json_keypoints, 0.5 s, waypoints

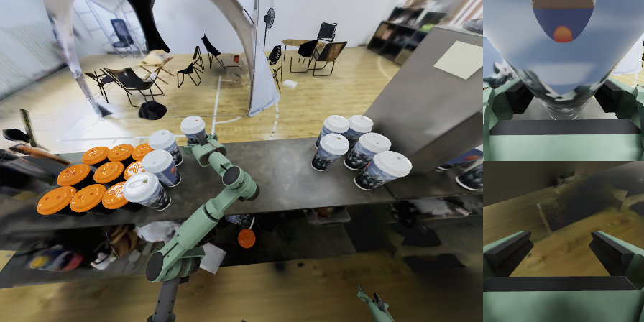R 720 -429 -728, 72 -1 -70, -1 -100 0, 75. L 875 695 76, 53 77 -35, 82 -57 0, 67. Base. Camera 549 354 483, 56 24 -79, 37 -93 -1
{"right": {"points": [633.6, -428.6, -644.1, 720.4, -381.7, -727.4, 719.0, -477.1, -727.9]}, "left": {"points": [811.4, 602.8, 118.4, 910.7, 670.6, 75.7, 839.5, 719.8, 76.0]}, "base": [0.0, 0.0, 0.000]}

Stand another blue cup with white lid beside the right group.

{"right": {"points": [633.5, -428.7, -644.2, 720.3, -381.8, -727.4, 719.0, -477.2, -727.9]}, "left": {"points": [796.7, 577.7, 135.0, 895.9, 645.7, 93.9, 827.3, 694.1, 94.0]}, "base": [0.0, 0.0, -0.001]}
